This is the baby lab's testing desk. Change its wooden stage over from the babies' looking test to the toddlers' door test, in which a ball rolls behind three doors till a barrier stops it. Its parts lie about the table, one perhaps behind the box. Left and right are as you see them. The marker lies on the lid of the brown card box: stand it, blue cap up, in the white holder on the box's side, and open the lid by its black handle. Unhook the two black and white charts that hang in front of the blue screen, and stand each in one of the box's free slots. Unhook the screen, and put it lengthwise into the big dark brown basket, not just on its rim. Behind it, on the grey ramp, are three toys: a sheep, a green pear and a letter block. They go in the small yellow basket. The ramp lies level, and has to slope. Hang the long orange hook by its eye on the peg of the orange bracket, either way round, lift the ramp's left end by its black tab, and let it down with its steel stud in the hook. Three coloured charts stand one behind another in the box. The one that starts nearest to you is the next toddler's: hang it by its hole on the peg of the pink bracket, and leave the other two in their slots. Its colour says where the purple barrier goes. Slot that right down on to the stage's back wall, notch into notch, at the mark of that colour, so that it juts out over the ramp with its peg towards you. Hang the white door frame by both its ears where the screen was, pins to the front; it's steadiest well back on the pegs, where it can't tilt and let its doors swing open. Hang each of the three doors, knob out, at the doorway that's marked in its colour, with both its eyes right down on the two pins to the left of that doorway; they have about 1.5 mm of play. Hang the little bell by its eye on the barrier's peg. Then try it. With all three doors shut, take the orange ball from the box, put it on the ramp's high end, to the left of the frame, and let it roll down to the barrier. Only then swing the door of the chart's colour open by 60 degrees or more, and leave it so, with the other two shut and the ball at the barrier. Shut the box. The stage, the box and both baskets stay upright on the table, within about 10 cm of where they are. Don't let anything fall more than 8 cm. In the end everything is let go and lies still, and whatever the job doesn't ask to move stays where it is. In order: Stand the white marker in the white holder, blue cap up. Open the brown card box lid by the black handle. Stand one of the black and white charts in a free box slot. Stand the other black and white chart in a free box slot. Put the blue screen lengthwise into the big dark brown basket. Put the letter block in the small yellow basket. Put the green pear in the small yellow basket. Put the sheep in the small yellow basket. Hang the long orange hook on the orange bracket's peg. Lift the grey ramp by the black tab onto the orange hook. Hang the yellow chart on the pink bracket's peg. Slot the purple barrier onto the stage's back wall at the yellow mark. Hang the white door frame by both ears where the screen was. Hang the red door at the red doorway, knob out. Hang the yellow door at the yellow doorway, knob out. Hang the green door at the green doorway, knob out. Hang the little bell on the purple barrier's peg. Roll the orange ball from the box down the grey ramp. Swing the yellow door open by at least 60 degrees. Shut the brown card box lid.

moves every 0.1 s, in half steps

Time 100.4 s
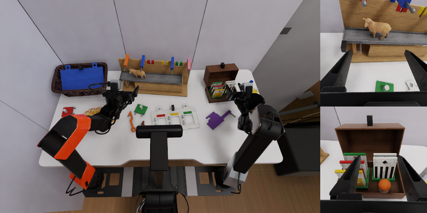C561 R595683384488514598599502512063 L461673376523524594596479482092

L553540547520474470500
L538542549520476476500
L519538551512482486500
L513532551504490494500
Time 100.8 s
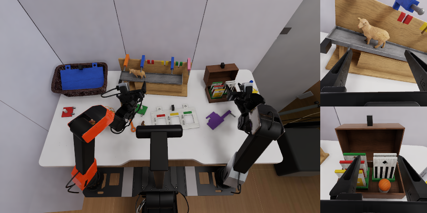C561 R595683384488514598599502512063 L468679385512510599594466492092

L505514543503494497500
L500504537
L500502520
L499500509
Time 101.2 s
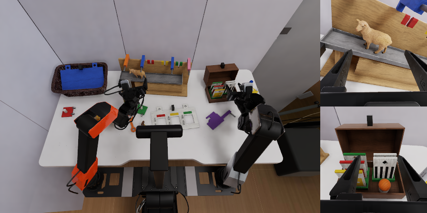C561 R595683384488514598599502512063 L469680390510508599593465493092

hold
hold
hold
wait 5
L500500511500500500493
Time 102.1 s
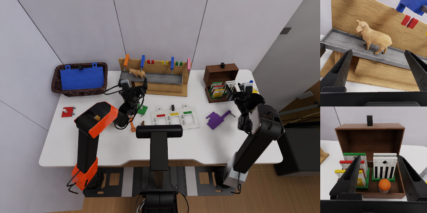C561 R595683384488514598599502512063 L469679391510508599593465494091

L503502523501500502493
L506504539
L508506551
L506508550
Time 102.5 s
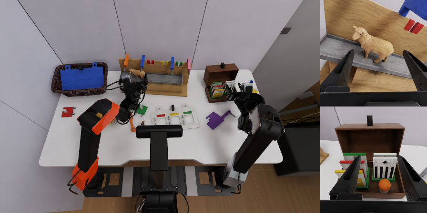C561 R595683384488514598599502512063 L470679399510508599593465494086

L505508543
L505508533
L503506527
L502502514
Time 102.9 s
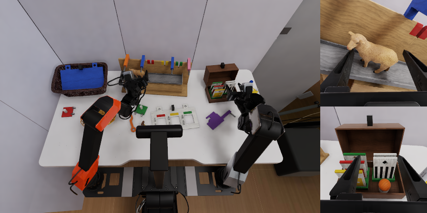C561 R595683384488514598599502512063 L470680405510508599593465494086

L500502506
L503500501498498501492
L502500499498498501492
L502498499500500500484
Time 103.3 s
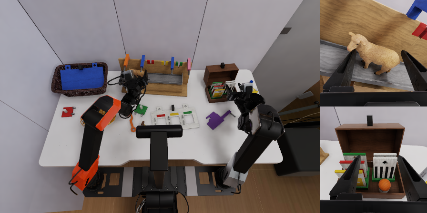C561 R595683384488514598599502512063 L470681406509509599594465495077

L502498499502500499484
L502498499500500500484
L500500500500500500484
L499500498500500500484
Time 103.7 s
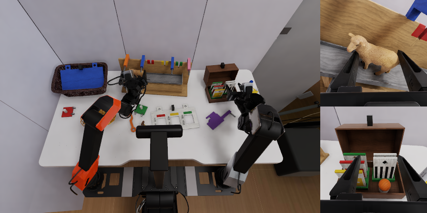C561 R595683384488514598599502512063 L470680406509508599594465495066

L500500500500500500492
L502500499500500500492
L502484495502500499492
L503470492
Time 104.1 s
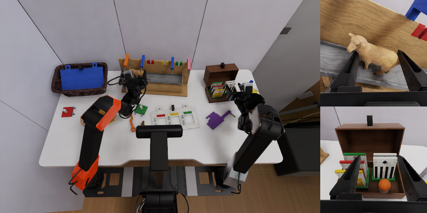C561 R595683384488514598599502512063 L470680405509509599594465495066

L501466487
L499464481
L495470457
L492480434
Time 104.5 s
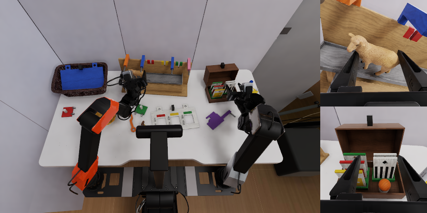C561 R595683384488514598599502512063 L470677400509509599594465495066

L491484423
L491480421
L492482440
L494484461
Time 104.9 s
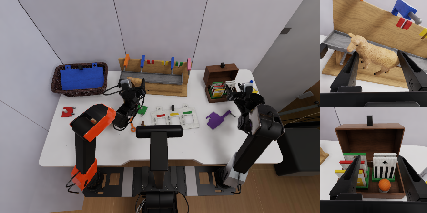C561 R595683384488514598599502512063 L469676387509509599594465495066

L495488483
L499490492
L499492498
L499492498
L499492498
L499492498
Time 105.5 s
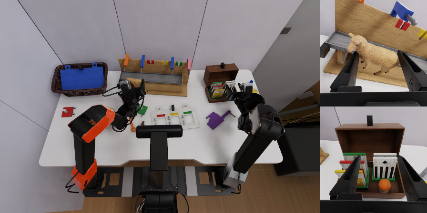C561 R595683384488514598599502512063 L469675386509509599594465495066

L499494498
hold
hold
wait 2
L491498495496502502490
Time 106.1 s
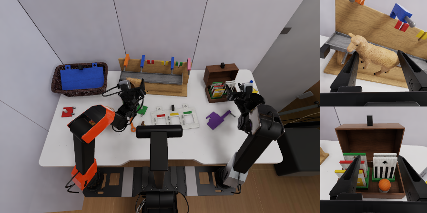C561 R595683384488514598599502512063 L469674385509508599594465494066

L485494489492504501490
L469484472484512503490
L452474459479516502490
L435460445477524508490
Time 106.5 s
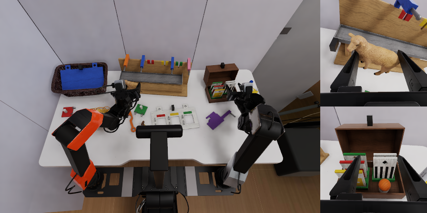C561 R595683384488514598599502512063 L463675379519524595594469489066

L431452436476536515490
L420450440481540521490
L418448450486540523490
L417466459488536523490
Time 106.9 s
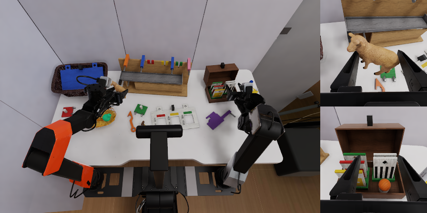C561 R595683384488514598599502512063 L450670368541544580591481463066

L417488463486532523490
L423516461481528517490
L429534456476528510490
L440544445471528499490
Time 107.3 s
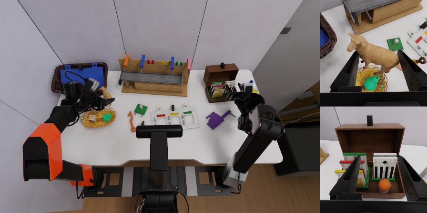C561 R595683384488514598599502512063 L436673358553558561581486443066

L449546441469526489490
L458542448474520480490
L466536456480516474490
L469534472491512478490
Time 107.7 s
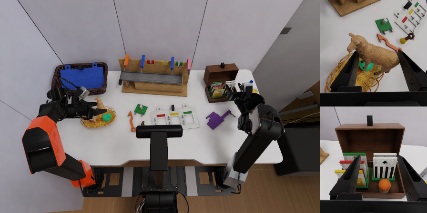C561 R595683384488514598599502512063 L429680347569557544568470433066

L468534485496508480490
L469534498503506488490
L467536505506502493490
L478540505
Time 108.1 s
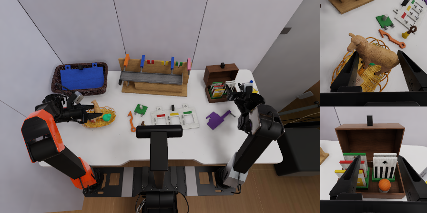C561 R595683384488514598599502512063 L423685346574551544563471428066

L488546503500498496490
L497556499
L501562497
L503550497494500496490
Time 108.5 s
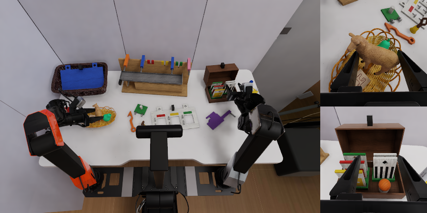C561 R595683384488514598599502512063 L422695346574550544563472427066

L503536497494500496490
L502520499
L500510500
L502504499
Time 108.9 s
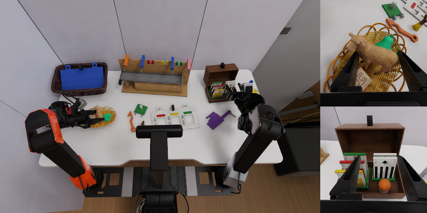C561 R595683384488514598599502512063 L422698346574551544563471428066

hold
hold
L500502500497500497514
L500502500499500498512
L500502500499500498508
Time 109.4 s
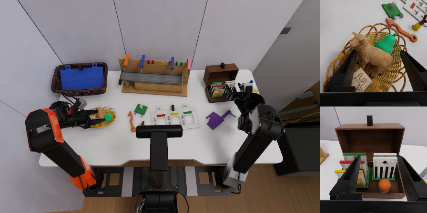C561 R595683384488514598599502512063 L423699346575550543562470428076

hold
hold
hold
L490494496
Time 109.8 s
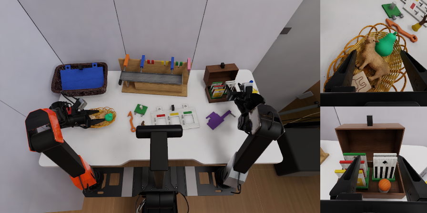C561 R595683384488514598599502512063 L423699346575550543562470428076

L479486492
L469474489
L467466488
L474454489501498502500
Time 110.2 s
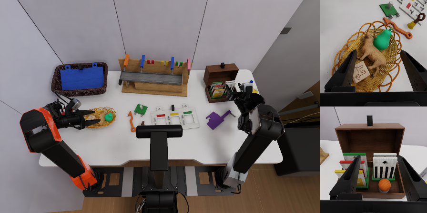C561 R595683384488514598599502512063 L418694343575550543561469427076

L479446492502500504500
L495452493505510511492
L507462495508518518492
L524472494511532526484
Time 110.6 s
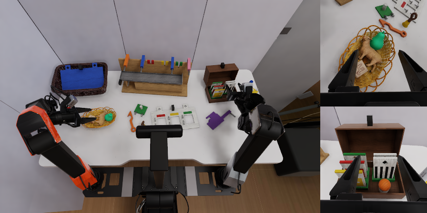C561 R595683384488514598599502512063 L417686342575555537557476421067

L534478494512542534484
L540486496513548536484
L540490498515550535487
L540496498513550536492
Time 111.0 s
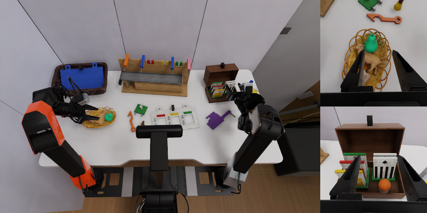C561 R595683384488514598599502512063 L425684340568571518531494405046

L539500501513552536500
L541502500514554533500
L542506502511552532500
L543508499511552532500
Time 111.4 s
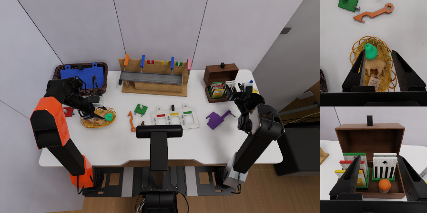C561 R595683384488514598599502512063 L433685340553585502493506400045

L546510500513554531500
L547510498513554531500
L549510497516554532500
L550508494517554530500
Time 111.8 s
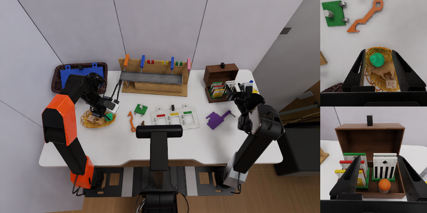C561 R595683384488514598599502512063 L442687339531595495455510411045

L552508493517554530500
L552508493519552529500
L553508491520554526500
L551510492520554526500
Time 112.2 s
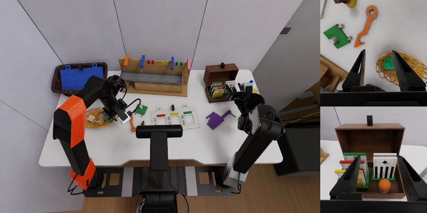C561 R595683384488514598599502512063 L451689337509600500423507436045

L549512492520554526500
L543516495518546523500
L537516495515538520500
L521526498510524513500
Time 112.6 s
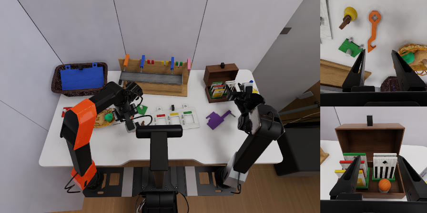C561 R595683384488514598599502512063 L459692337496599511407501463045

L513536501505514507500
L499534503502504504500
L495528504
L494516502
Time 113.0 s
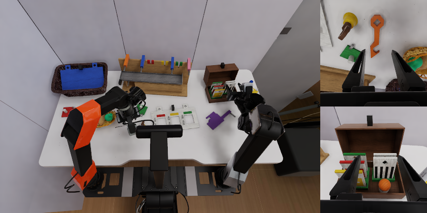C561 R595683384488514598599502512063 L460697337495599513406500466045

L496506502
hold
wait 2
L499510503501500502490
L500520504501500502490
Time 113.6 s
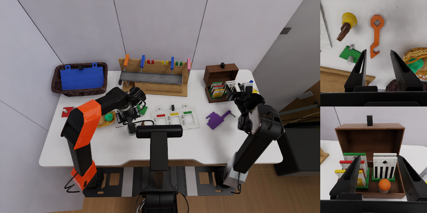C561 R595683384488514598599502512063 L460699337495599513406500466038

L500542504501502502494
L498558505
L494558502
L494548502
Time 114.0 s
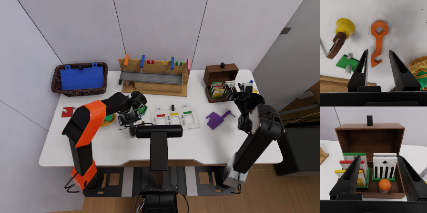C561 R595683384488514598599502512063 L460708339495599514406500467035

L496534502
L498528501
L498516501
L498506501
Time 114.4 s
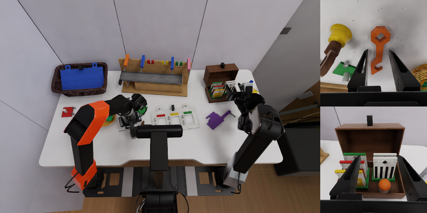C561 R595683384488514598599502512063 L460712339494599514406499467035

L498502501500500500465
L500500500500500500465
L500500500500500500480
L500500500500500500490
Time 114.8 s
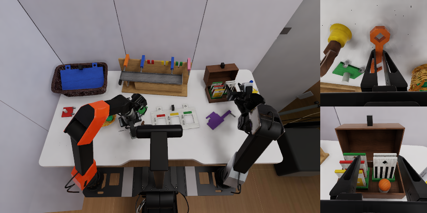C561 R595683384488514598599502512063 L460713339494599514406499467011

L500500500500500500490
L500500500500500500490
L500490500
L503480501502500499490
L503466501
L503456501
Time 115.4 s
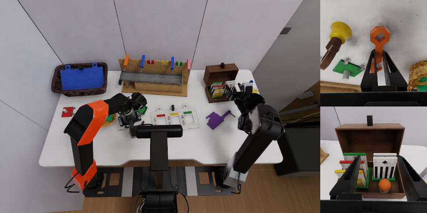C561 R595683384488514598599502512063 L460709339494599513406498467011

L502460504
L502470504
L503484501
L501492502
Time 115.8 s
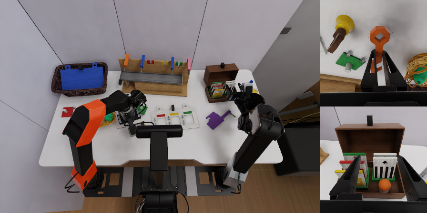C561 R595683384488514598599502512063 L460705339494599513406499467011

L500496500
L500496500
L500496500
L500494500
L502496499
hold
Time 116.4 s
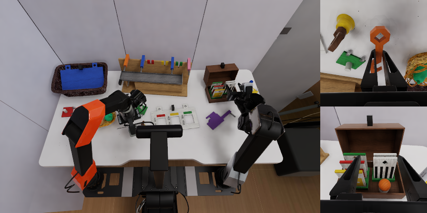C561 R595683384488514598599502512063 L460705339494599514406499467011

hold
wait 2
L496492502503496497490
L493486503503490492490
L488464507510480483490
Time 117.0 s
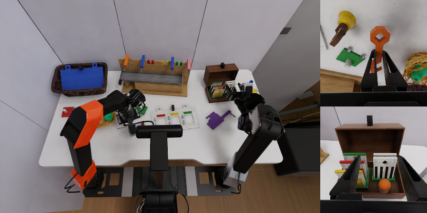C561 R595683384488514598599502512063 L459703339497599516407503462011

L483448511514470477490
L488432514520462470490
L494428518524458464490
L505438522524458459490
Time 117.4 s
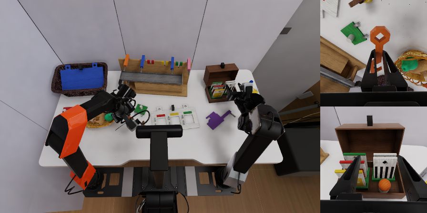C561 R595683384488514598599502512063 L458691343511595530425528440011

L513448525523456458490
L519458529521458458490
L522464532520460459490
L523470534518458460490
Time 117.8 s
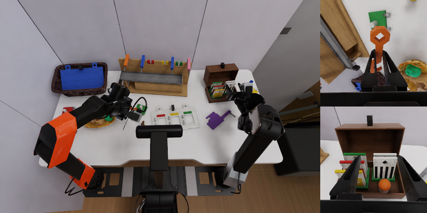C561 R595683384488514598599502512063 L462683350525583550460556427011

L521474534518458460490
L518476532517460458490
L514476529516460456490
L509476527514462457490
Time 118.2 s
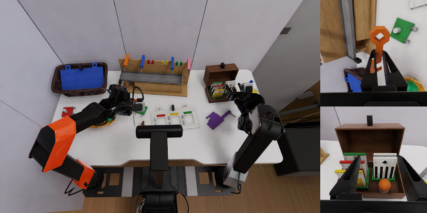C561 R595683384488514598599502512063 L466677357530567568503570429011

L506478526514464455490
L501478523511462454490
L497480519511464454490
L496482517511466454490
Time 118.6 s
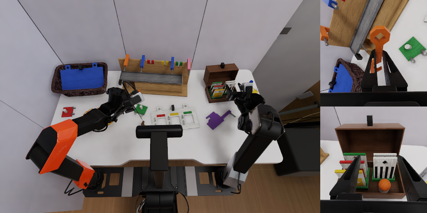C561 R595683384488514598599502512063 L466672362529550581546567442011

L493484514510466452490
L491490515509468450490
L488494518507470449490
L482498523507470449490
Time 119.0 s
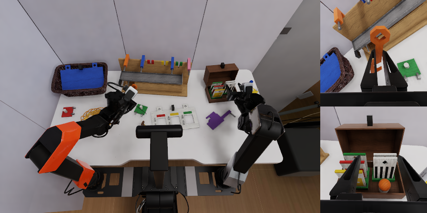C561 R595683384488514598599502512063 L464668365525533591580545461011

L477502527508470451490
L470508537508470451490
L464512543509472450490
L462516549509474459490
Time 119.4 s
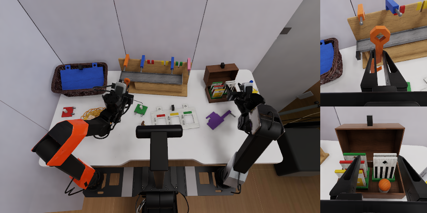C561 R595683384488514598599502512063 L458666372516517597598513482011

L463518551508478468490
L479516552503488481490
L492514553501494491490
L502510547
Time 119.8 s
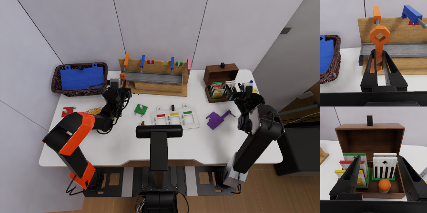C561 R595683384488514598599502512063 L454667380509513599600500490011

L503510538
L502510521
L499508509
L500506504
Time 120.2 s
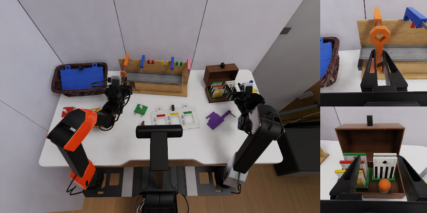C561 R595683384488514598599502512063 L454667384509512599600500491011

L500504504
L500506504
L501506502
L501506502
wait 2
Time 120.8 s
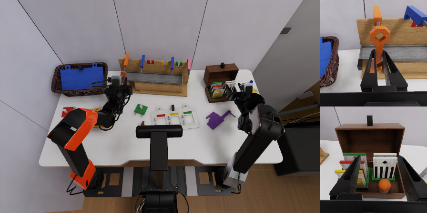C561 R595683384488514598599502512063 L454668385509513599600500491011

hold
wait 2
L499496507
L500494515
L501494519
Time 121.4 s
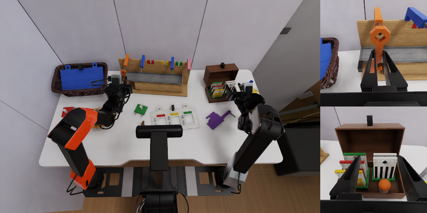C561 R595683384488514598599502512063 L454667386509513599600500491011

L501498519
L503500523
L503500527
L503500527
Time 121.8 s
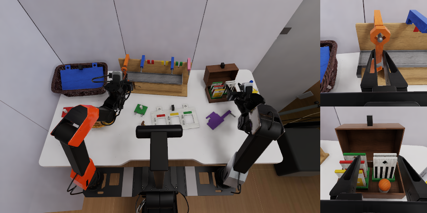C561 R595683384488514598599502512063 L455667390509513599600500490011

L502500525
L502504514
L500508506
L501508502
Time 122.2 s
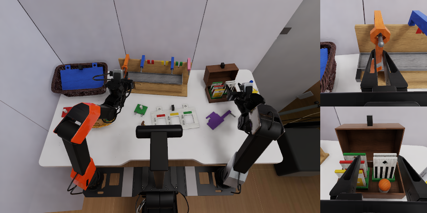C561 R595683384488514598599502512063 L455668393509513599600500491011

hold
hold
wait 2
L499500498501500502515
L499500498501500502515
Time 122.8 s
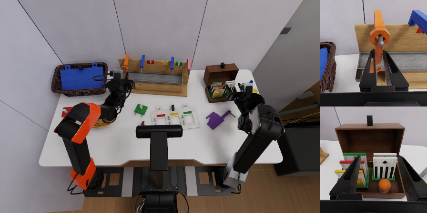C561 R595683384488514598599502512063 L455668393509512599600500491018

L500500500500500500511
hold
hold
hold
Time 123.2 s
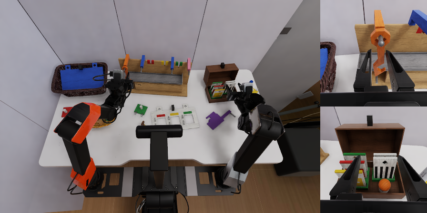C561 R595683384488514598599502512063 L455668393509512599600500491024

hold
L500494489
L499490477
L496488460
